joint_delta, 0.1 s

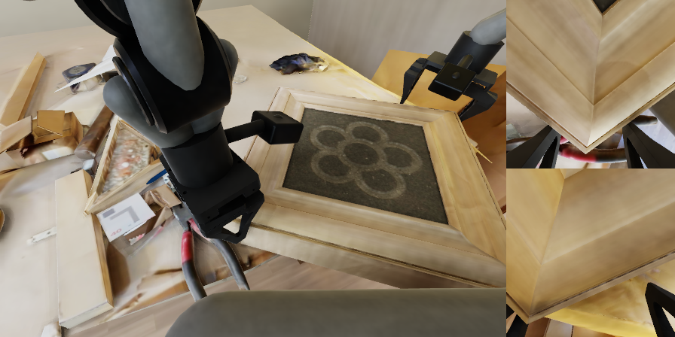R joints -96 59 -88 -75 8 -44 -71, 471 -276 30, 1 13 -99, 67 74 10, 90. L joints -131 63 -102 -133 105 66 -16, 229 91 41, -5 -17 -98, -83 -54 14, 51. Torso joints 487. Base. Camera 65 60 303, 69 0 -72, -1 -100 0

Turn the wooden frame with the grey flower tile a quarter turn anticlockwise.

R503497504503501495502499 L499500511498514483498498 B500500500
